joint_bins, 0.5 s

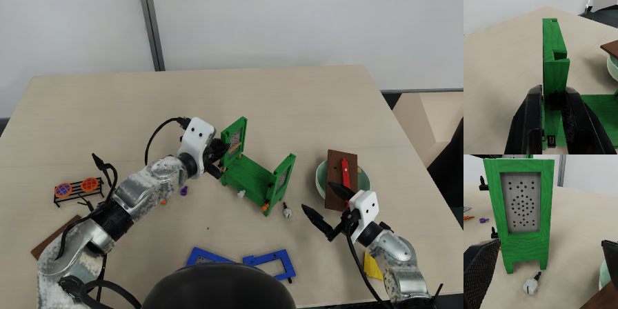R joints -15 -54 10 14 54 -9 42, 349 -201 119, 76 64 -7, 64 -77 0, 82. L joints -76 42 -56 21 -73 20 -1, 447 -2 177, 72 -64 -27, -66 -75 2, 14. Camera 19 2 671, 63 -3 -78, -2 -100 2

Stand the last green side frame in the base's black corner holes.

128 128 128 129 128 128 128 255 128 121 126 142 133 122 121 0
